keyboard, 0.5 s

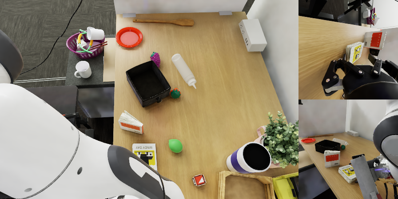R -10 740 100, -4 68 73, 5 -73 68, 88. Camera 777, 2 90 44, 100 -2 0

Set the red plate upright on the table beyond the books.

-
